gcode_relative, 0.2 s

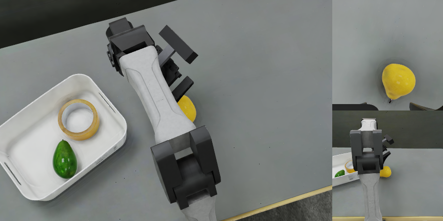R 371 -140 93, -19 -41 -89, -98 2 20, 74. Camera 83 68 1040, 26 -21 -94, -62 -78 0

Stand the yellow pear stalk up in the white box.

G91 G1 X-6.7 Y1.1 Z-8.8 A11.0 B-5.2 C-9.9 S73.7
